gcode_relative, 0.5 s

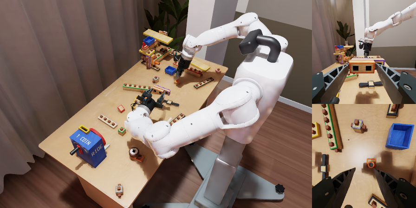R 477 -268 68, 20 19 -96, 14 -98 -16, 49. L 452 15 163, 14 -99 1, -99 -14 -5, 63. Camera -79 816 1036, 39 -58 -71, -83 -56 0

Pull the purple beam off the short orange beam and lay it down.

T1 G91 G1 X-7.8 Y51.2 Z69.4 A28.1 B2.2 C0.7 S49.5
T2 G91 G1 X0.0 Y0.0 Z0.0 A0.0 B0.0 C0.0 S21.6
